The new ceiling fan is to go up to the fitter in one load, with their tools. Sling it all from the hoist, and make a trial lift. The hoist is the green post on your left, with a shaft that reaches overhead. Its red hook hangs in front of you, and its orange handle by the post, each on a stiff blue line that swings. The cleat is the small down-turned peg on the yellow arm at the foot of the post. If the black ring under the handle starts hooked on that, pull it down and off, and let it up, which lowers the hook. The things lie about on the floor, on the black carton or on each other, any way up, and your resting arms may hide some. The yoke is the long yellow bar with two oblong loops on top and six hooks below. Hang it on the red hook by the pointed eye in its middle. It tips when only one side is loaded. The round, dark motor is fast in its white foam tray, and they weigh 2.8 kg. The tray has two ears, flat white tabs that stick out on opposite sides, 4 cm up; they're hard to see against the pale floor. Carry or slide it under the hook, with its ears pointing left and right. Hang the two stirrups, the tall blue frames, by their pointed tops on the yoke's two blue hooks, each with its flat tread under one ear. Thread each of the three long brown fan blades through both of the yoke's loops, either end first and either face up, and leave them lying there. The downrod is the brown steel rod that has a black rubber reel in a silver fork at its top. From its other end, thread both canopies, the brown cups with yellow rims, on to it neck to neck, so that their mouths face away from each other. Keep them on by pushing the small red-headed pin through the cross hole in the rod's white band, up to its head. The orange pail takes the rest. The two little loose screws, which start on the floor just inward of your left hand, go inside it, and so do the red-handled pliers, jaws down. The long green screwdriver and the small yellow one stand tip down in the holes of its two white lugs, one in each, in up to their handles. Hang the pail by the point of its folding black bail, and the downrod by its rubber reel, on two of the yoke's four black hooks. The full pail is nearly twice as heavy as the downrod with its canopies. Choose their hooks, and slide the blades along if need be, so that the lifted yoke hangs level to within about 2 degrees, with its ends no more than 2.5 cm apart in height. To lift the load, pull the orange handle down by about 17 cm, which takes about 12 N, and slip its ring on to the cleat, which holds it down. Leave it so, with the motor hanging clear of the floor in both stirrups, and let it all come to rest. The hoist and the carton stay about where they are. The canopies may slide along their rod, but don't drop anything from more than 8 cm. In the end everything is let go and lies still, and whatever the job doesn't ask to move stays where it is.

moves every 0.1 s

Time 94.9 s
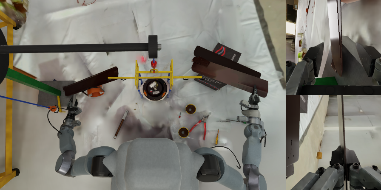C579 R660808331515500599497400501003e618758187 L344865320497537593528590465049e387769206

R487440506502493501499
R485441505502492500499
R483442504502491501499
R481445503503489501499e506480490
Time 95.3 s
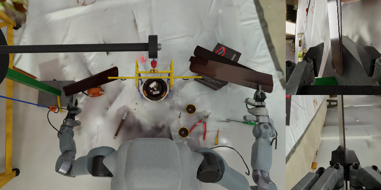C579 R655787332504499600498400500003e623746182 L344865320497537593528590465049e387769206

R479448502503488501499e504484493
R481464505502488501499
R483478508501488501499
R491490505500492501499
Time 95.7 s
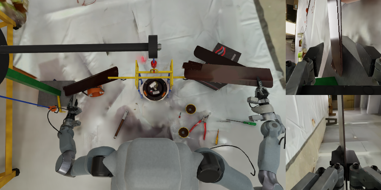C579 R647775334487499599499400499003e626741183 L344865320497537593528590465049e387769206

R498498504501495501499
R497502505501495501499e511489514
R497504505500496501499e512486515
R497504504500496501499
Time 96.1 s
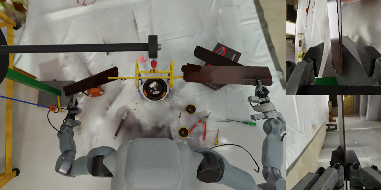C579 R646777336481499598500400499003e630737188 L344865320497537593528590465049e387769206

R497505503499496501499
R498503504500496500499
R497500504501496500499e510487515
R498500503e510484513
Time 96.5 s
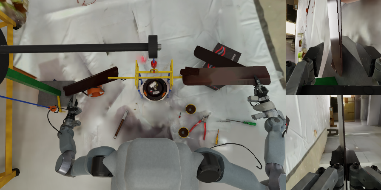C579 R645779337476499597500400499003e633735192 L344865320497537593528590465049e387769206

hold
hold
R500497500
R500496500
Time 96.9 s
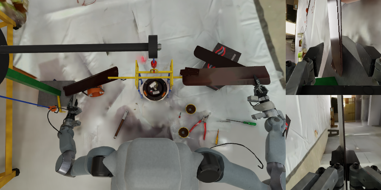C579 R645779337475500597500400500003e634733194 L344865320497537593528590465049e387769206

R500497500
R500498501
R500498501
R500498501
R499497500
R499497500
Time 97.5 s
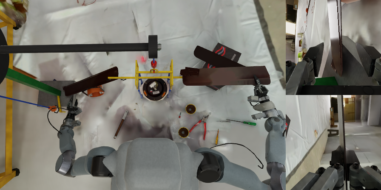C579 R645779337475499597500400499003e634733193 L344865320497537593528590465049e387769206

R499498500
hold
hold
R493502502492500501499
R486505503485501501499
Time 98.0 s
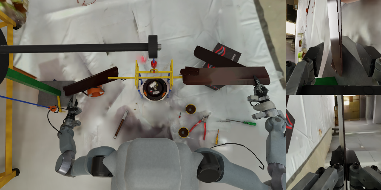C579 R645781338477507597501400508003e634730192 L344865320497537593528590465049e387769206

R480502504483500500499
R478501504483499500499
R474499503488499500499
R470497502493499500499
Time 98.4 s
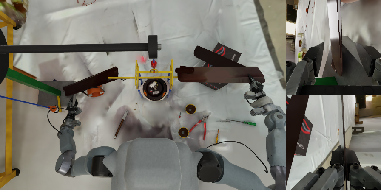C579 R636782340477527593502404529003e634724190 L344865320497537593528590465049e387769206

R464499500497499500499
R462498499
R473499498
R473501498
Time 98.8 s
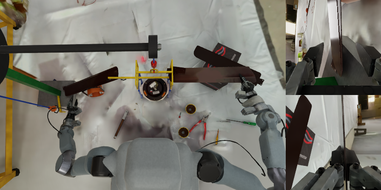C579 R625782340477529593502405530003e634724188 L344865320497537593528590465049e387769206

R470501499
R466501498
R466500498
R464500497
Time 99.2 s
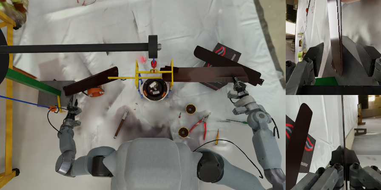C579 R613782340477529593502405530003e633725187 L344865320497537593528590465049e387769206

R463500497e497507497
R462499498e498508499
R462498499
R462498499
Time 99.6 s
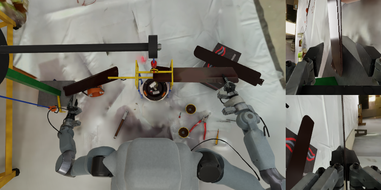C579 R601783340478529593502405530003e633727187 L344865320497537593528590465049e387769206

R462498498
R461498498
R462498498
R462498498e503506511
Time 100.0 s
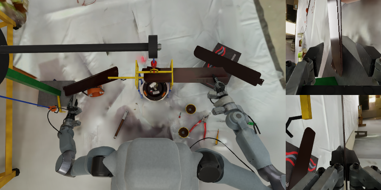C579 R586783340477529593502405530003e635726192 L344865320497537593528590465049e387769206

R461498499e503507514
R462498499
R462497498
R461497498
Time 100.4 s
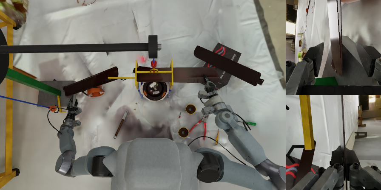C579 R574783340478529593502405530003e636728198 L344865320497537593528590465049e387769206

R462498497
R462498498
R463498498499499500499e493531510
R467497499e490535503
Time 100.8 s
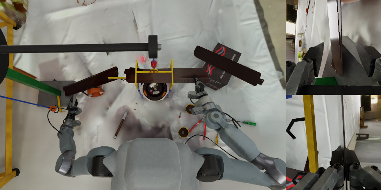C579 R558783340477531592501405532003e637735206 L344865320497537593528590465049e387769206

R472497500496500502499
R478501500493500501499
R482497500495499500499
R485499501493499500499e492521507
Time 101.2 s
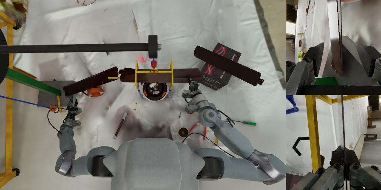C579 R551785340477540589502409541003e634743210 L344865320497537593528590465049e387769206

R488501501492500500499e490524507
R490498502494500500499
R493497501496500500499
R493499501495500500499
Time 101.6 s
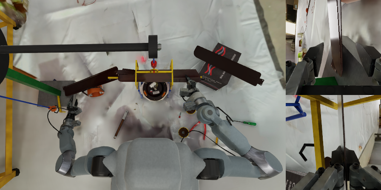C579 R548786340477547585502413549003e632749213 L344865320497537593528590465049e387769206

R493501501494500500499e490520506
R492500501494499500499e487523506
R493500502494500501499
R497498503497501500499
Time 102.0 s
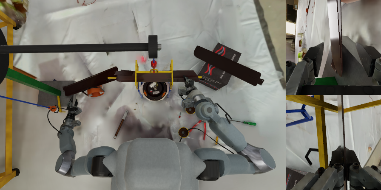C579 R545787340476556580502418558003e628756217 L344865320497537593528590465049e387769206

R499498502
Re495507498
Re495507497
hold
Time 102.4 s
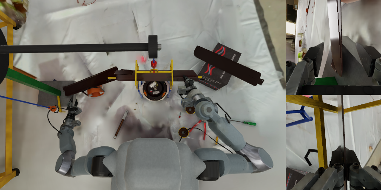C579 R545787340477556579502419558003e627758218 L344865320497537593528590465049e387769206

hold
hold
R500500500500500500515
R499500500500499500515
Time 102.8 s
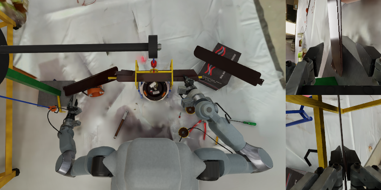C579 R545787340477556580502419558009e627758218 L344865320497537593528590465049e387769206

R499500499500499500511
hold
R501502499
hold
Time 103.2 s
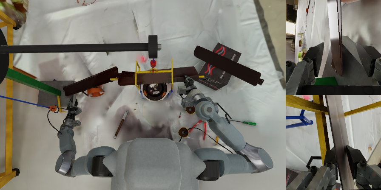C579 R544786340476556580502418558016e627758217 L344865320497537593528590465049e387769206

hold
hold
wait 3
R500496493
R500491487
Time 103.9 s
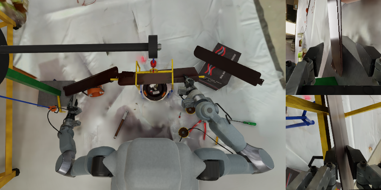C579 R545786339476556579502419558016e627757216 L344865320497537593528590465049e387769206

R500486485e496504486
R500486484e493509483
R500487484
R500487485
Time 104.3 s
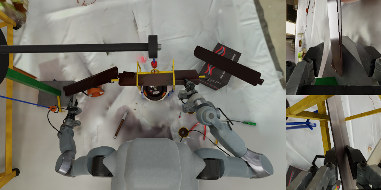C579 R545781332476556579502419558016e626758210 L344865320497537593528590465049e387769206

R500498486e491509480
R500508487e484516473
R500514484
R501512483
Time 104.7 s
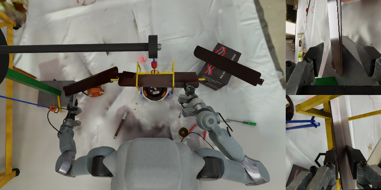C579 R545784327476556579501418558016e622760201 L344865320497537593528590465049e387769206

R506507484e488502468
R511504486e486503466
R511501491
R510499494
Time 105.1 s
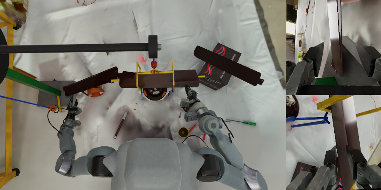C579 R548785322476556579501419558017e619760191 L344865320497537593528590465049e387769206

R509497496
R509498496e491502485
R508498497e490504486
R507499497
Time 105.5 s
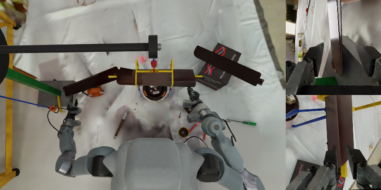C579 R551784320476556579501418558017e616759185 L344865320497537593528590465049e387769206

R507499497
R507499497
R505499498
R503500499
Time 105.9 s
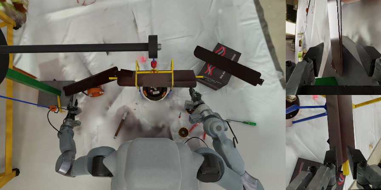C579 R553784319476556579501419558017e615758182 L344865320497537593528590465049e387769206

R500499499
hold
hold
hold
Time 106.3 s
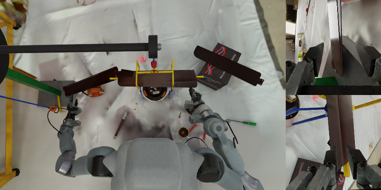C579 R553784319476556579501418558016e615758182 L344865320497537593528590465049e387769206

hold
hold
hold
hold
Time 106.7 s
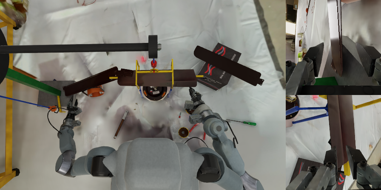C579 R553784319476556579502418558016e615758182 L344865320497537593528590465049e387769206

hold
hold
hold
hold
hold
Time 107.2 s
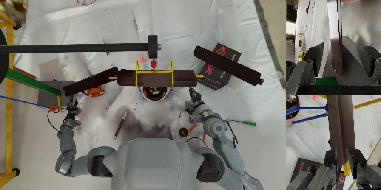C579 R553784319476556579502419558016e615758181 L344865320497537593528590465049e387769206

hold
hold
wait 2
R514506499503502499504
R528512497506503497505
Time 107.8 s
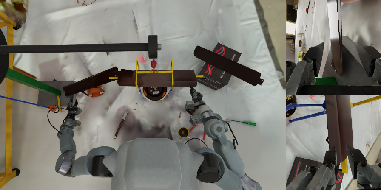C579 R556784319478553582501416554018e613756178 L344865320497537593528590465049e387769206

R536519494506504497500
R525514495503503498500
R525515495503503498505
R529512497506502497500
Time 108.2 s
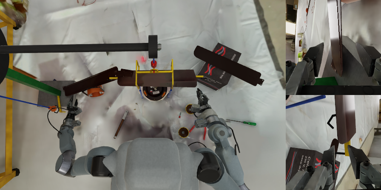C579 R567789317483547587500412547023e607751166 L344865320497537593528590465049e387769206

R537519494506503497500
R526514496504503498500
R525516496503503498505
R529513497506502497500
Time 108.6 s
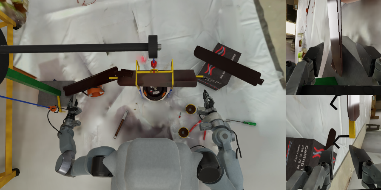C579 R576793316487541590498409541027e602748160 L344865320497537593528590465049e387769206

R536519495506504496500
R525514496503503498500e489501492
R523515497503502499500
R530514500506503498500
